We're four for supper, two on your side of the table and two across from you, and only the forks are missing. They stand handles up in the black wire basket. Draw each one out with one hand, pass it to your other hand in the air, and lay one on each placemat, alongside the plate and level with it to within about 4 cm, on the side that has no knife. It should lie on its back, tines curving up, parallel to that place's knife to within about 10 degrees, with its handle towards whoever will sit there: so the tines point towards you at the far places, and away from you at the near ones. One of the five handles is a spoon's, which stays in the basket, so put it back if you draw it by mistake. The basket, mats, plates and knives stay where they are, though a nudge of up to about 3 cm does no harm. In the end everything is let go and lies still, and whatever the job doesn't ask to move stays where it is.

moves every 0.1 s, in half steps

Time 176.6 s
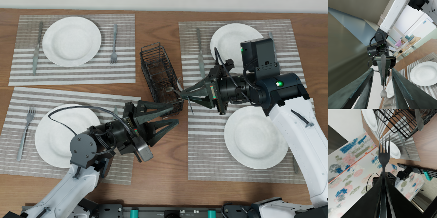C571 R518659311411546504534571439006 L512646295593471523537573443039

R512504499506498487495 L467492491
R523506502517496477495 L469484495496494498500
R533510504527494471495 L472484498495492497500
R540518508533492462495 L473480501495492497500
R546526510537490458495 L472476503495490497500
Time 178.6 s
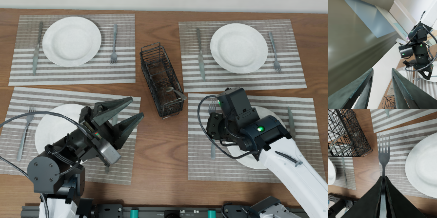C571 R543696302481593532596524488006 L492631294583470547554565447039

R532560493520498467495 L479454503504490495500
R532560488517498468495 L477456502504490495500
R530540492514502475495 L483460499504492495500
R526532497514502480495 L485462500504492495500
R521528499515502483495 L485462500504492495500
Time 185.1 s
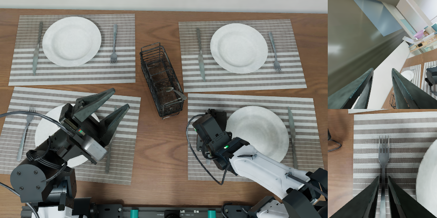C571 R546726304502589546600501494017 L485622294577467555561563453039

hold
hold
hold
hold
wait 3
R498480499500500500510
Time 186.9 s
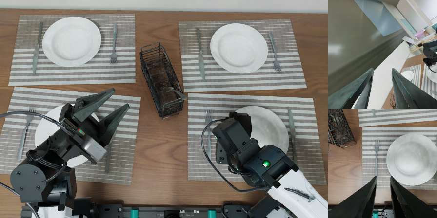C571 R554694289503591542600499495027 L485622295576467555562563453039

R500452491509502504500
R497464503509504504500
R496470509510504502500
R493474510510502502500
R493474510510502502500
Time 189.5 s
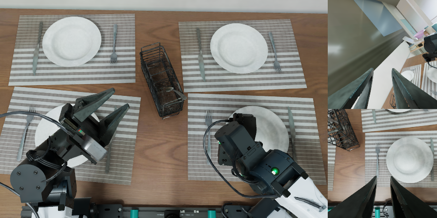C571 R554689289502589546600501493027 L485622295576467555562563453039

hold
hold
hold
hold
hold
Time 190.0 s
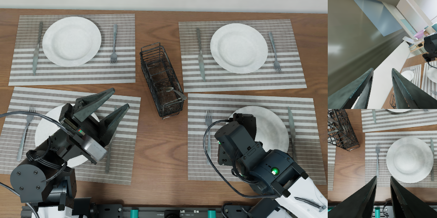C571 R554689289502589546600501493027 L485622295576467555562563453039

done
